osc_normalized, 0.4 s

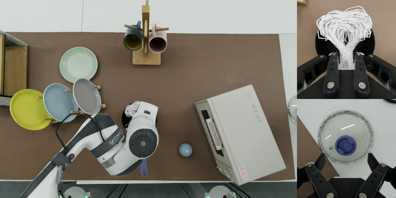R 489 -843 96, -1 0 -100, -42 -91 1, 87. L 446 34 131, 16 7 -99, 42 -91 0, 27. Camera 451 0 864, 12 -1 -99, 0 -100 1

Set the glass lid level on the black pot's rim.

[0.012, 0.007, -0.267, 0.002, -0.006, -0.006, -0.99, -0.010, 0.005, -0.305, 0.000, -0.001, 0.004, 0.39]
